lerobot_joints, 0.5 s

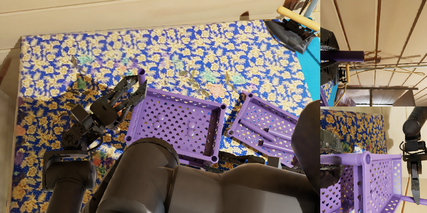R joints 13 -31 41 -101 3 -8 40, 170 88 115, 2 94 -33, 100 -2 0, 18. L joints 37 26 14 -91 39 -38 -48, 327 328 246, 85 -52 8, -52 -85 0, 17. Camera -23 197 1030, 34 7 -94, 24 -97 1
{"right_j1.pos": 12.9, "right_j2.pos": -30.6, "right_j3.pos": 40.9, "right_j4.pos": -101.4, "right_j5.pos": 2.8, "right_j6.pos": -8.4, "right_j7.pos": 40.2, "right_grip.pos": 19, "left_j1.pos": 37.4, "left_j2.pos": 26.1, "left_j3.pos": 13.7, "left_j4.pos": -90.9, "left_j5.pos": 38.9, "left_j6.pos": -37.8, "left_j7.pos": -47.8, "left_grip.pos": 18}

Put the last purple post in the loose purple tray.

{"right_j1.pos": 12.9, "right_j2.pos": -30.7, "right_j3.pos": 40.9, "right_j4.pos": -101.4, "right_j5.pos": 2.9, "right_j6.pos": -8.5, "right_j7.pos": 40.3, "right_grip.pos": 0, "left_j1.pos": 42.0, "left_j2.pos": 27.8, "left_j3.pos": 16.1, "left_j4.pos": -98.3, "left_j5.pos": 39.9, "left_j6.pos": -35.0, "left_j7.pos": -45.0, "left_grip.pos": 0}
